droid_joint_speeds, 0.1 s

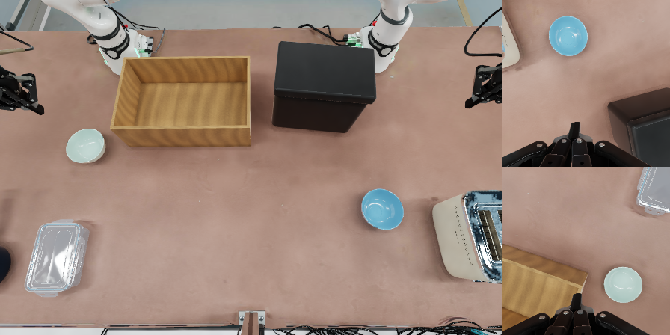R joints 6 -12 -4 -111 7 98 -17, 485 -477 417, -3 12 -99, 32 -94 -12, 0. L joints -2 -13 3 -112 -7 97 21, 479 509 421, -2 -15 -99, -33 -93 15, 1. Camera 818 18 942, -34 -1 -94, 0 100 -1

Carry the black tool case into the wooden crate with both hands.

[0.26, -0.28, 0.09, -0.56, 0.38, 0.35, -0.36, 1.00, -0.02, -0.25, 0.22, -0.46, -0.22, 0.08, 0.87, 1.00]
